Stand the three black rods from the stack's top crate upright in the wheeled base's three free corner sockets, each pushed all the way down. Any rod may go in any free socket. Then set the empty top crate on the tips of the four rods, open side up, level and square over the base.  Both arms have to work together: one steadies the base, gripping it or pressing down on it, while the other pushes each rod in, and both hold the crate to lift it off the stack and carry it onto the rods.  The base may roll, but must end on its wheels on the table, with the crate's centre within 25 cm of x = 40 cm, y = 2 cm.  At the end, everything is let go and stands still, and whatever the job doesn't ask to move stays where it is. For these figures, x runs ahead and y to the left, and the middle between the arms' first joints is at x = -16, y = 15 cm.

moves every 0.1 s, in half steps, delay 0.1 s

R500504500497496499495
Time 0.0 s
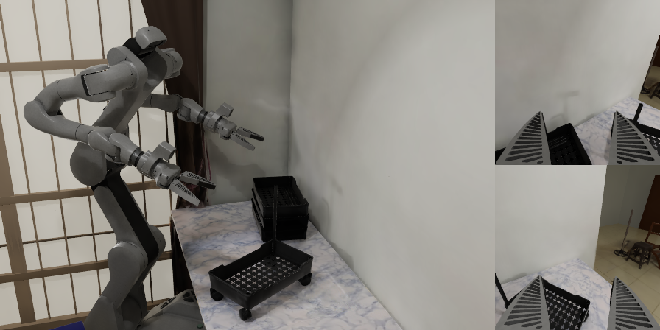C520 R468664623588537470468499405119e322612694 L512659744588537470467500405119e359607799

R500506500496494501495
R501522497487480502494
R502532496477466502494
R503544498470456502494
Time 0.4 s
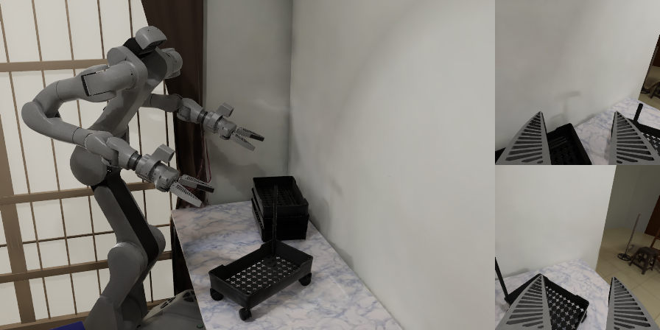C520 R467668622591536478481490402110e321615687 L512659744588537470467500405119e359607799

R506548498464450501494
R505552497461446503494
R505552494461446503494
R505552494462446502494
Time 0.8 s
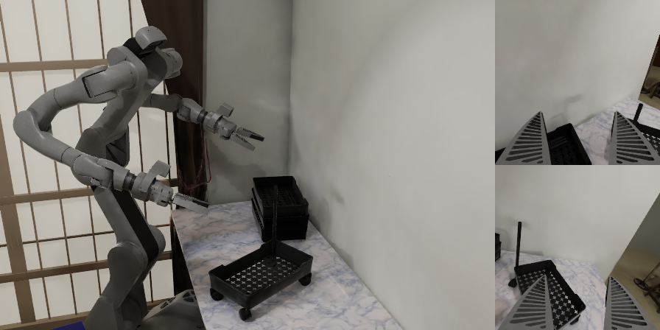C520 R468677622594535500512468406102e321623670 L512659744588537470467500405119e359607799

R505552494462446502494
R506550491460446501494
R506550491460446501494
R508550487461446503494
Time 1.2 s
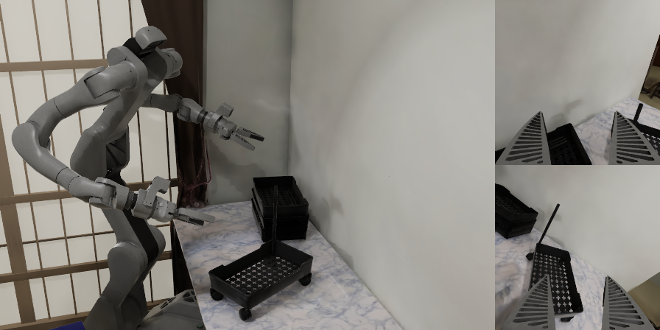C520 R467690621587541528548444432091e329631645 L512659744588537470467500405119e359607799

R510552486461446503494
R517560483458448502494
R523564477456450504494
R529564472456452504494
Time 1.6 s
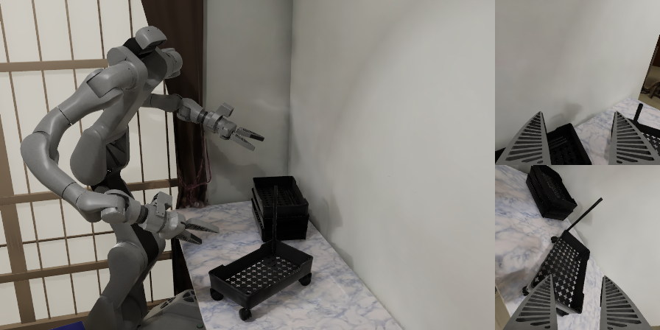C520 R469703619572554543568433472082e344635626 L512659744588537470467500405119e359607799

R532566468455452505494
R535562466456452504494
R539558465455452502494
R543556463455452502494
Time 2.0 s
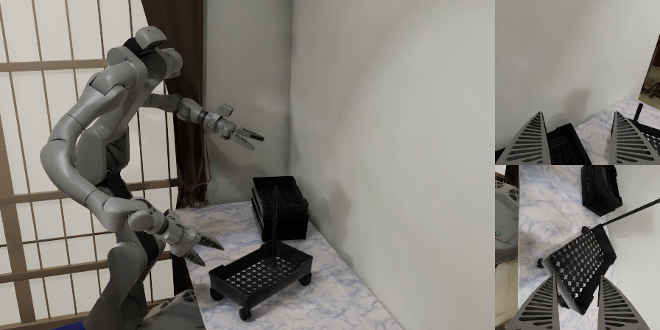C520 R471719616555570546574434512073e360637614 L512659744588537470467500405119e359607799

R544554465457454501494
R543546468463460499494
R539540475468464500494
R529522485481476501494e545488481
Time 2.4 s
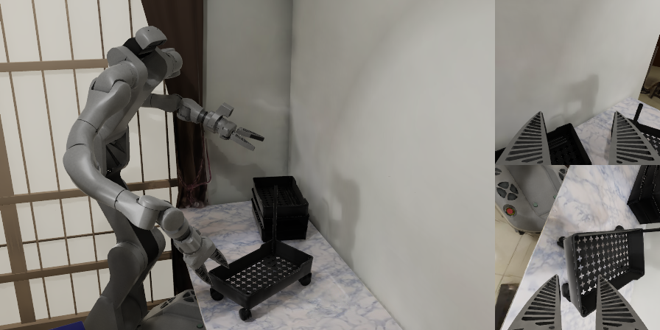C520 R476732610538584538566446553064e377639609 L512659744588537470467500405119e359607799

R523504491490488500494e521482478
R514496481494498499494
R509496492499500498494
R502500499499500498494
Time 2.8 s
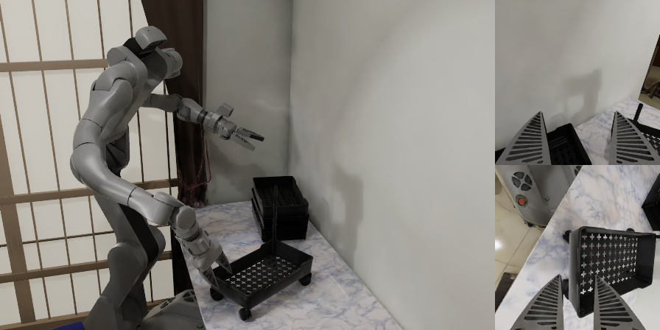C520 R479734609535586536561450561054e383637607 L512659744588537470467500405119e359607799

R499502498498500501494
R499500498500500500494
R502498499500500500494
R497500499500500500495
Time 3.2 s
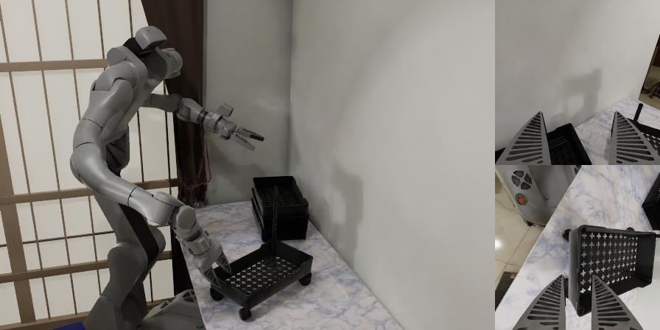C520 R479734609536586536561450561044e383637606 L512659744588537470467500405119e359607799

hold
hold
hold
hold
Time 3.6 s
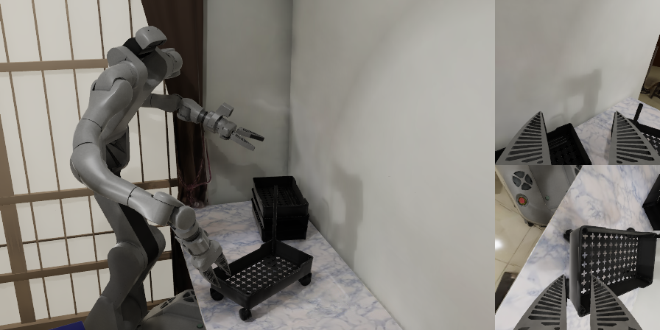C520 R479734608535587536561450561042e383637606 L512659744588537470467500405119e359607799

R502502503 L507504495498500501460
R502504503 L514508488497500502460
R507516510 L545528464490500507460
R509528516 L573544440485502510460
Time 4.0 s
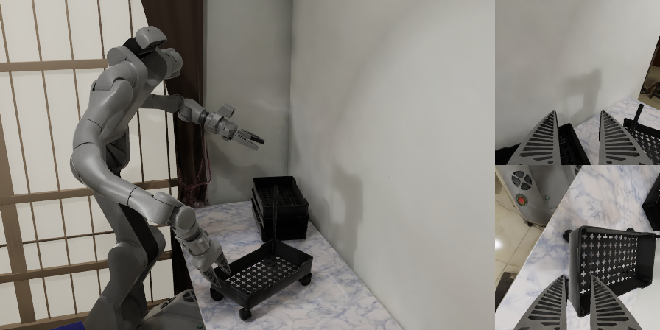C520 R479735609535586536561450561042e383637607 L514661743587538469468498405071e362613798

R513536518e511506505 L602552419479502512460
R514538517e513506505 L619556408475502513463
R518530505 L625558403475502513479e655638439
R517526507 L628556404476502514494e655608436
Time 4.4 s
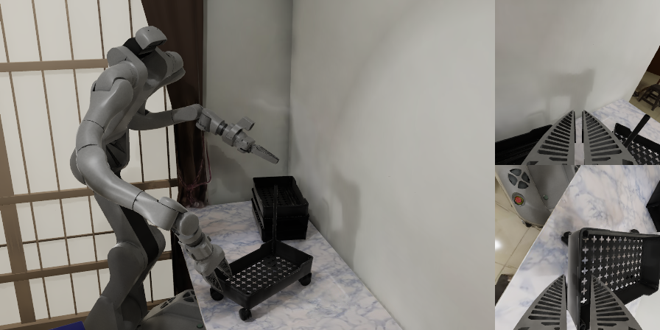C520 R481742613535587536561450562042e385639608 L533675728583542462468481407006e383641790

R512518506500500500495 L616556412486508515506
R507510503500500500495 L607554423496512515505
R503506501500500500494 L585554441516526516500
R500504500500500500494 L570552454530536518500
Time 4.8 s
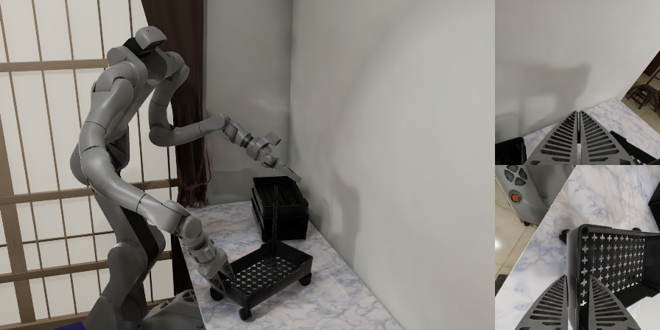C520 R483744614535586536561450562036e387640610 L553689711574550454464471411002e415655782

R500502500500500500494 L565550467540540519500
R499504498498500501494 L562548469543544516500
R499504498498500501494 L565548482545544515500
R499502498500500500494 L570548493545540515500
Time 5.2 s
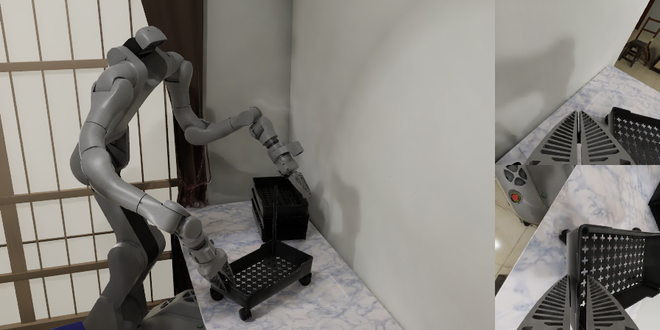C520 R483745614535586536561450562025e387640610 L562705700547574451438488423002e457647786

R500500500500500500494 L563536517545536512500
R500500500500500500494 L558522538543532509500
R500500500500500500494e497492492 L537502581542522505500
R500498500500500500494e496492491 L518486610540516499500
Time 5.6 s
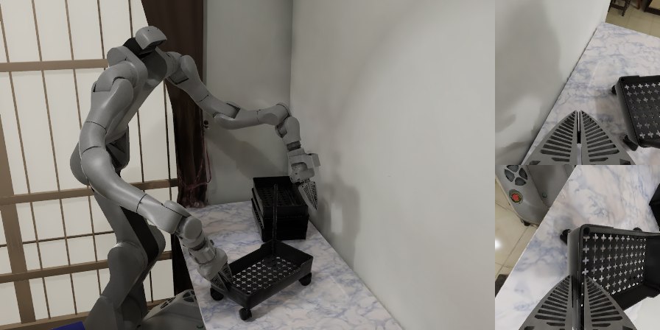C520 R483745614535586536561450561018e387640610 L567714703529589465422500437002e485628787

R502494499498498501495 L493486627540514499500e550376555
R504488502500498500495 L493482644539514497500
R513486515502492499507 L505472650540512494500
R522484524502486499500 L492476639538512495500
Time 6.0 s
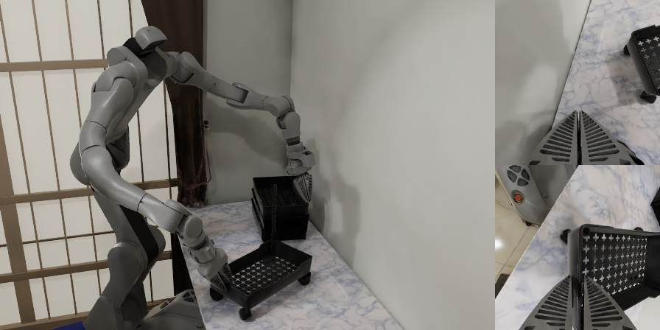C520 R483745614534587536560451563018e388640609 L561715726524596487414515450002e495607794

R533488530502480499500 L495470633538514495500
R541490535502478496500 L492472629537514497500
R538492527502484496500 L494470621535514495500
R531494520503490498500 L493472619535514495500
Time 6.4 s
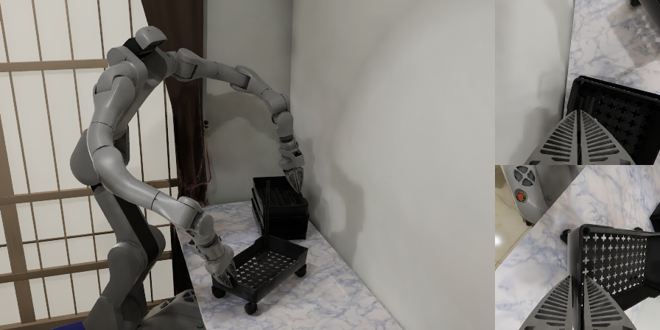C520 R487744619529587540551451570018e397639609 L554716754523597513410526466002e498590796

R518500512e520488491 L491474613534514496500
R511500509e508486487 L494474607534514496500
R509498492 L494492582525512497500
R504500492 L503506557517510496500
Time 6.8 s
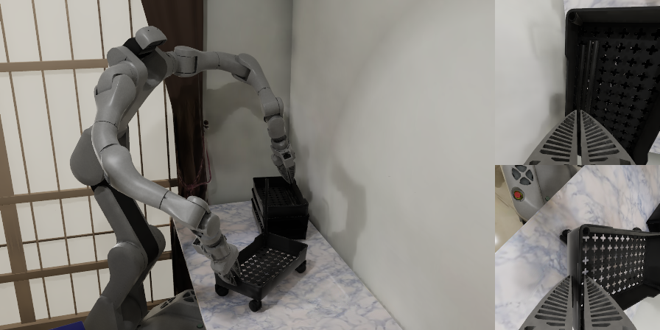C520 R490745622528587542548450572018e401638608 L548714780526590535407533484002e501580795

L499526537509504499500
L494540526e509502482
L498530511e510492479
L513506494
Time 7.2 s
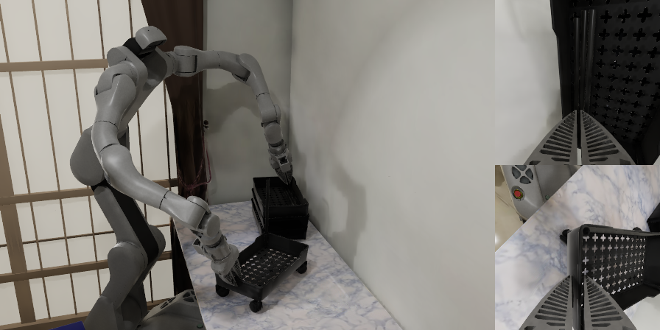C520 R490745622528586542548450572018e401638608 L547721787526588539407533487002e501580793

Re498490490 L511498492
Re498490490
R500500493
hold
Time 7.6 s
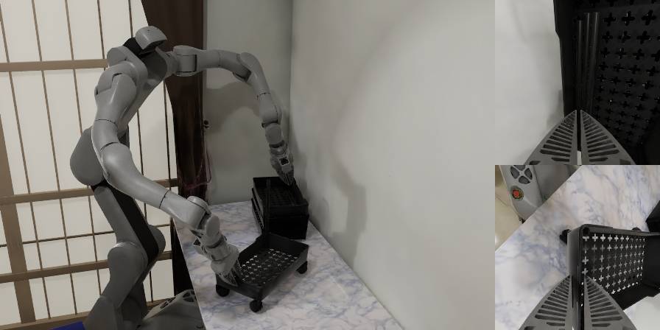C520 R490745622528586542549449571018e401637607 L548720786527588538407534487002e502580792

hold
hold
L503508501
L503516501500502500500
L504538502502504499500
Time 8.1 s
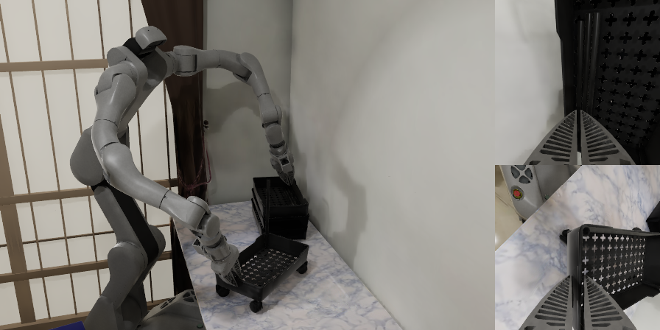C520 R490745621528586542549449571018e401637607 L549721786527588538407534487002e502581790

L506554505
L503556508e510522466
L498548511e510516469
L506526501
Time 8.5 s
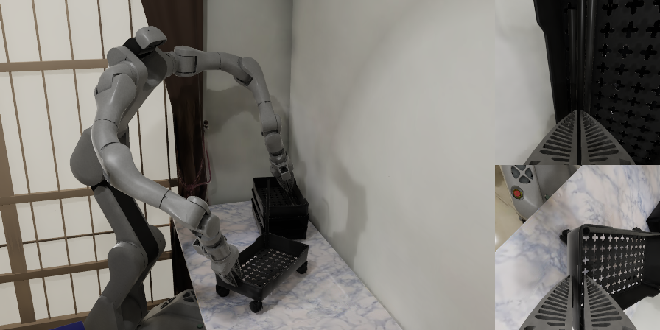C520 R490745621528586542549449571018e401637607 L549731788528588539407534489002e504585787

L507514500
L498512504
L494510502
L491510501
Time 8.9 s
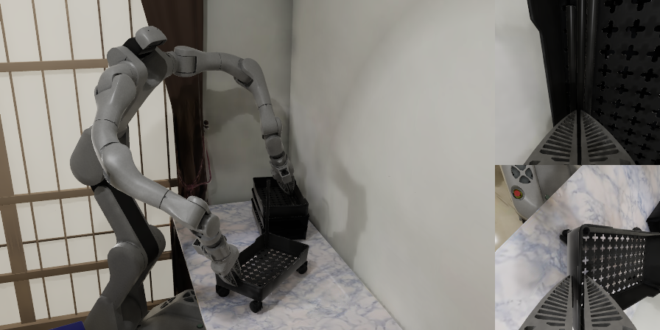C520 R490745621528586542549450571018e401637607 L550734788528588538407535488002e504586785

L490510500e504498488
L485508496e504496488
L485504493
L481506494
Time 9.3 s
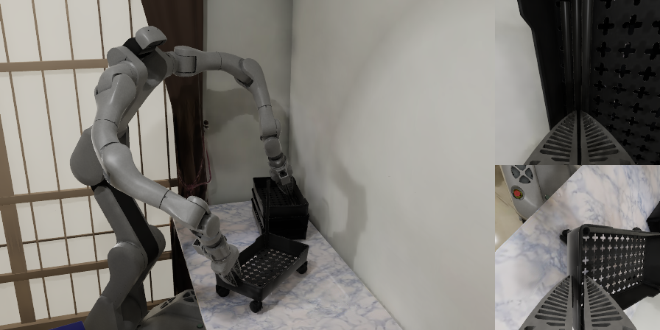C520 R490745621528586542549450571018e401637607 L548735788529588539407536489002e505586784

L478504496
L479498498
L482490498
L488484496497500514500
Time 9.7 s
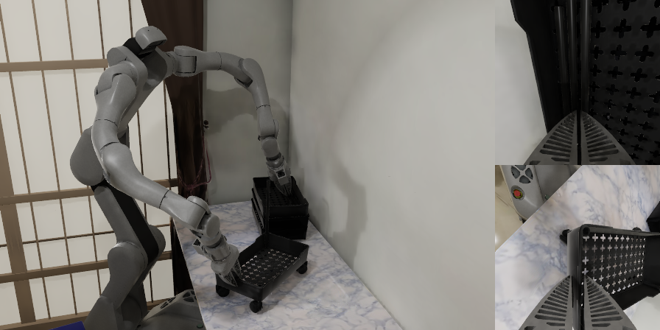C520 R490745621528586542549450571018e401637607 L546735787529588538407535489002e505585784

L499480496497500524500e513454466
L506482491497500527520e514456454
L516482481495502521520
L506488488497502517512
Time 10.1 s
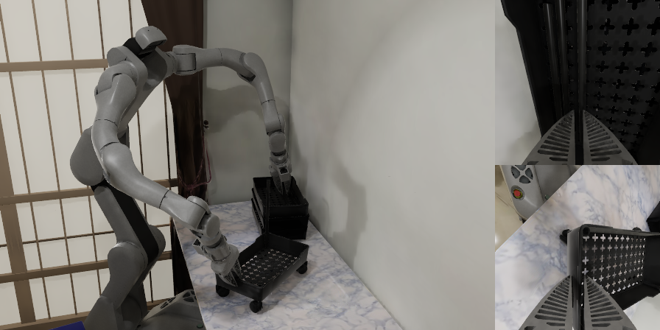C520 R490745621528586542549450571018e401637607 L543732787511593536402517488020e506579779

L499498496500502517500
L499504496498502518500
L498506497498502518500
L499504498497500514500
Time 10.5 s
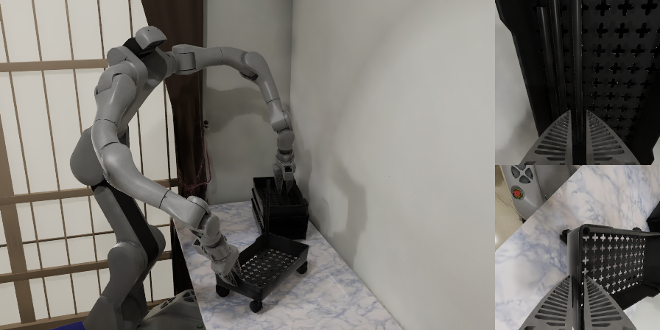C520 R490745621528586542549450571018e401637607 L542732787500594535401505488022e507578774

L501504497499502506500
hold
hold
hold
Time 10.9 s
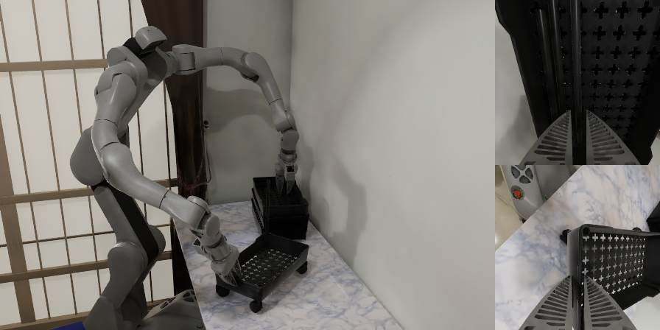C520 R490745621528586542549450571018e401637607 L542732786497594534401501488022e508579772

hold
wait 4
L499504503499498503500
L499508506
L498510504498496501500
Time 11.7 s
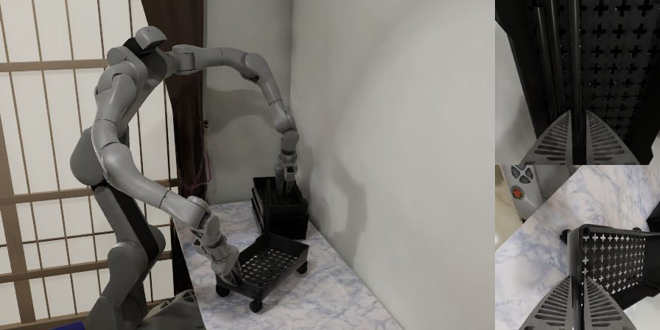C520 R490745621528586542549450571018e401637607 L542733787496594535401500488022e508580771

L497508502
L499508498
L499510496
L498508497
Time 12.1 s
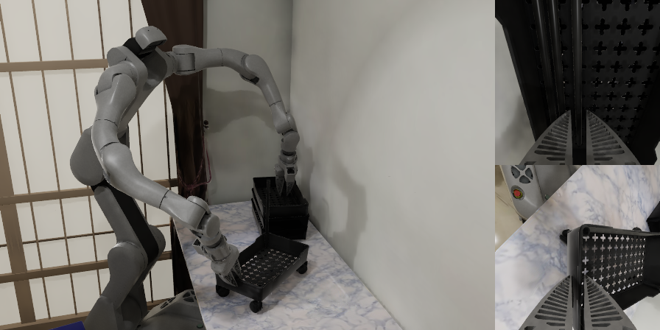C520 R490745621528586542549450571018e401637607 L542735788496594535401500487022e508581771

L498506494
L498504494
L498504494
L500506493
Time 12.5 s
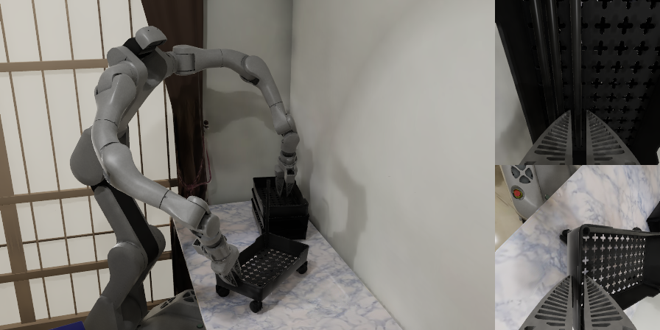C520 R490745621528586542549450571018e401637607 L541736788495594535401500487022e508582771

L501506494
L498506494
L498504494
L500504493
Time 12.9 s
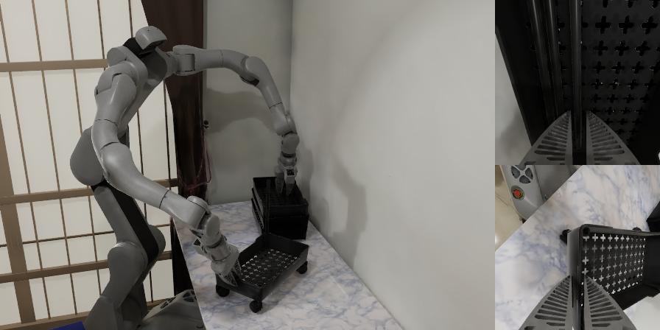C520 R490745621528586542549450571018e401637607 L541737788495594535401500487022e508583771

L500500500
hold
L501498497
L501496497
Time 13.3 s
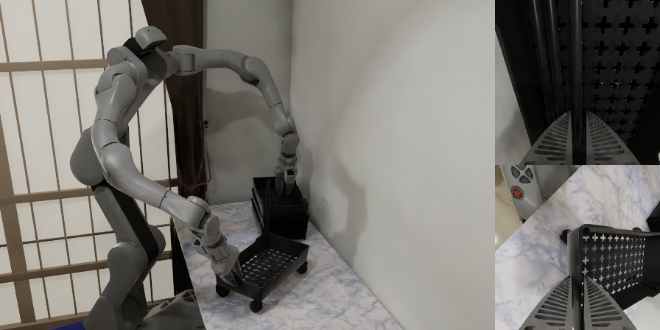C520 R490745621528586542549450571018e401637607 L541737788495594534401500487022e508583771

hold
L502500499
hold
L500502500500500500477
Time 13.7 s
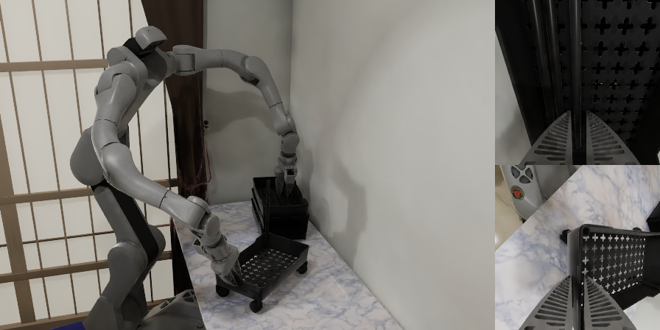C520 R490745621528586542549450571018e401637607 L541737788495594534401500487022e508583771

L499502498502500499477
L500500500500500500491
L497500499501500502491
L497500499501500502491
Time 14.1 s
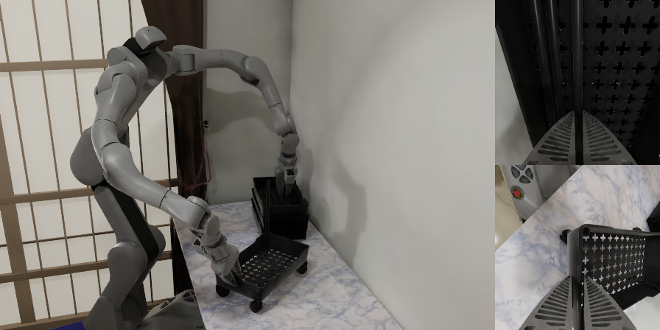C520 R490745621528586542549450571018e401637607 L541737788495594535401500487009e508583770

L500500500
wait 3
L498496501
L497492499
L496474498
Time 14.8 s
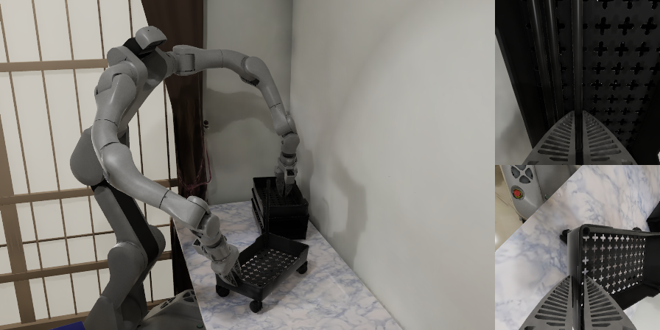C520 R490745621528586542549450571018e401637607 L541737788495594535401500487009e507582771

L498456497497500499491
L499432474484506501491
L501416456472510502491
L507400422457516505491
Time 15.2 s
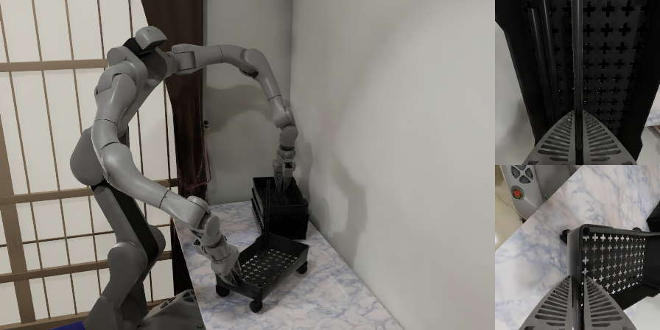C520 R490745621528586542549450571018e401637607 L538725785494596527400496492009e505571780

L509392401446520506491
L512400377445514504491e448448600
L511412366449506504491e458478576
L504444356460494501491
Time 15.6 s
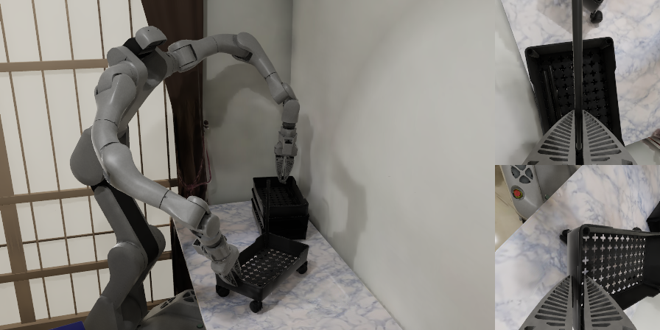C520 R490745621528586542549450571018e401637607 L538709766490599498401490503009e499559794

L502466345467484501491
L495480338472478502491
L491488343476476504491
L490490342476478504491e518534480
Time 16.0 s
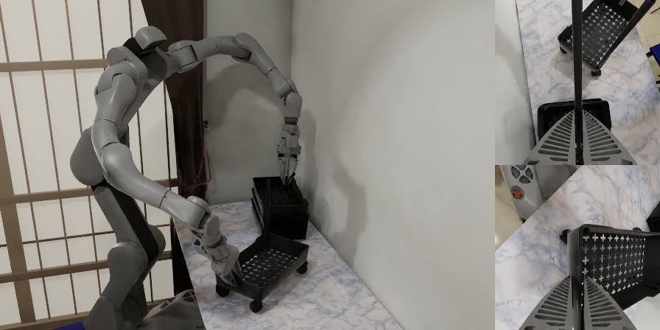C520 R490745621528586542549450571018e401637607 L540700734492596472401490494009e498560795

L490490342476478504491e518542480
L480500348477476506491
L482500347477478506491
L487492341476478504491
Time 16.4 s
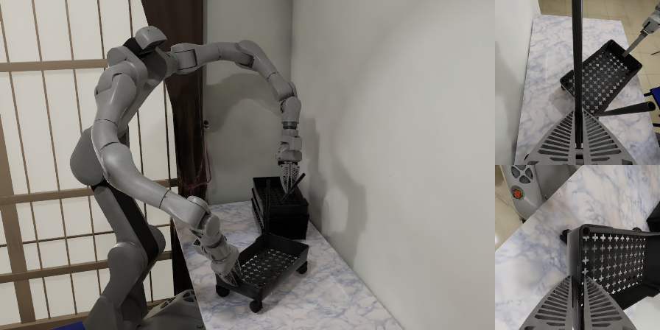C520 R490745621528586542549450571018e401637607 L539697700496589455403485479009e502566790

L492488335475478503491e520554462
L486492339474480501491e514564468
L469510354474482501491
L452516365474490494491
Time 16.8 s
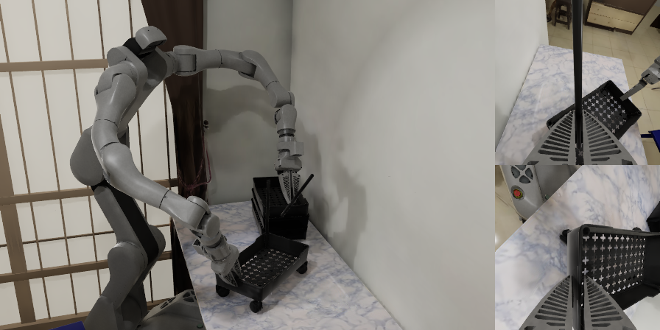C520 R490745621528586542549450571018e401637607 L539693668504579439408480467009e505576783

L442512367473496485491
L430518378472498481491e494596477
L427518380470500477491e488608472
L418530389472500481491
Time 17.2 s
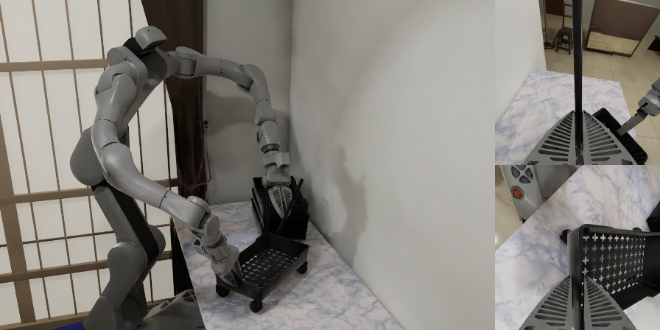C520 R490745621528586542549450571018e401637607 L530695643516565425407486467009e505591776

L417526385472500481491
L423522386472500478491
L422524388472500478491e449618426
L434530409477500484491e443604435
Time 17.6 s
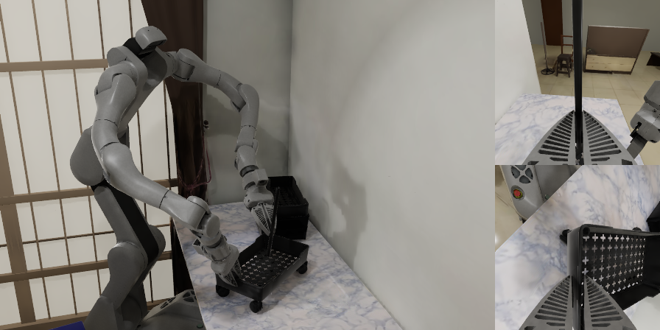C520 R490745621528586542549450571018e401637607 L516699618527543414405498469009e499613763

L444544434484500491491
L469542463492500496491
L486536483
L494524495
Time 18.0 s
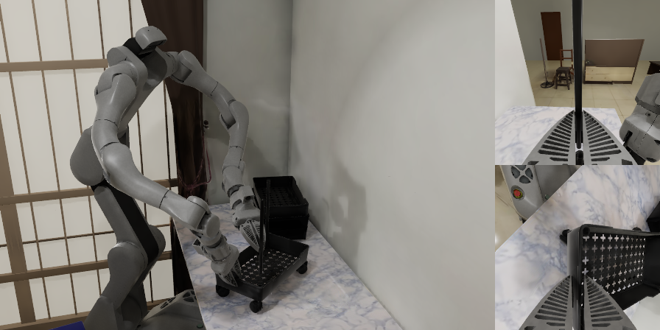C520 R490745621528586542549450571018e401637607 L509708610529536411405499469009e492626753

L496512498
L498502497
hold
L498496497
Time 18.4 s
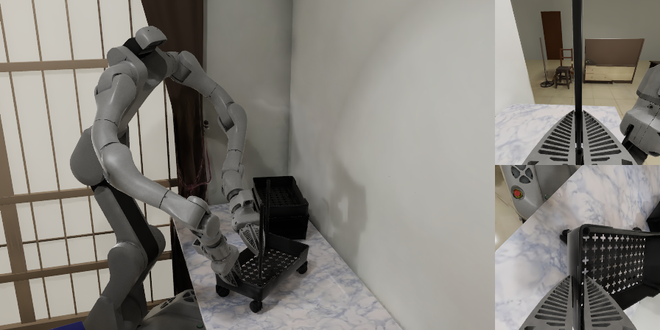C520 R490745621528586542549450571018e401637607 L509710609529536411405499469009e490627752

L499496498
L499496498
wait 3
L500502500
L499506498
L499514498499500498491
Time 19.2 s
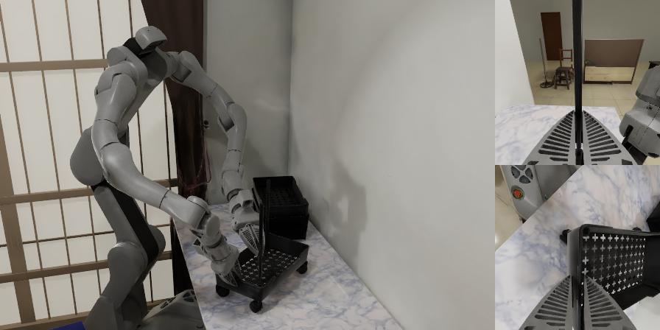C520 R490745621528586542549450571018e401637607 L509710609529535411405499469009e490628752

L497518499
L498516501
L500508500
hold
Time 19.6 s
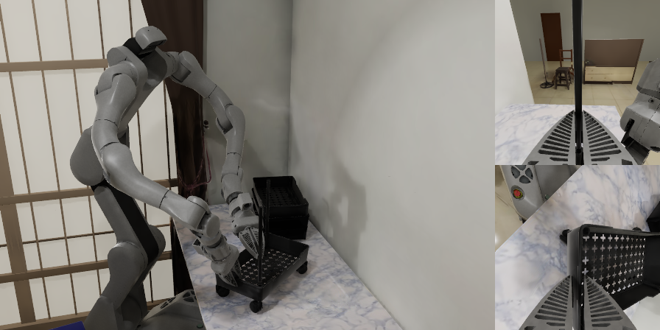C520 R490745621528586542549450571018e401637607 L509712609529535411405500469009e488629751

hold
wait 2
L500504500
L500508500
L500510500
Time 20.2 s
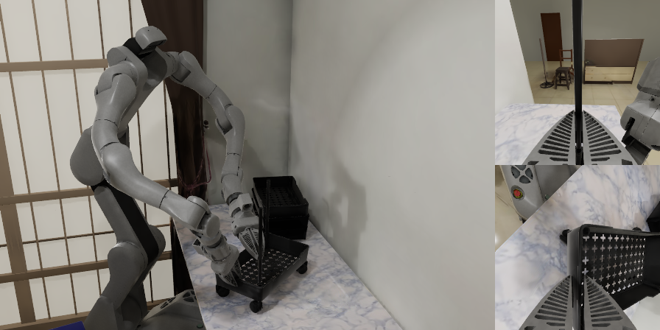C520 R490745621528586542549450571018e401637607 L509713609529535411405500469009e488630750

L500510500
L500510500
L499510498
L499510498
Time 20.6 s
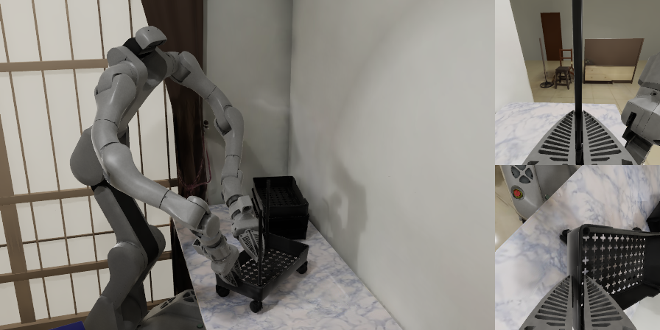C520 R490745621528586542549450571018e401637607 L508715609529535411405500469009e487631749

L500508500
L500510500
L500510500
L500508500
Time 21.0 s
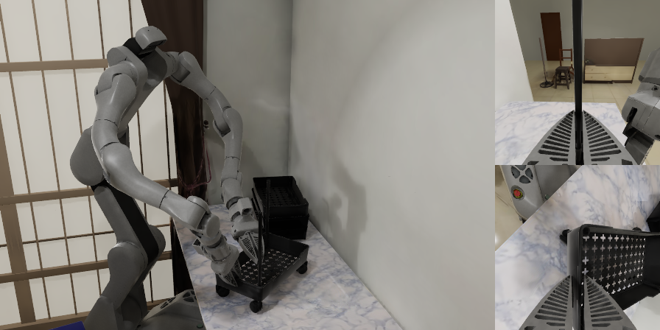C520 R490745621528586542549450571018e401637607 L508717609529535411405500469009e486632748

L500510500
L500514500
L498512501
L500510500
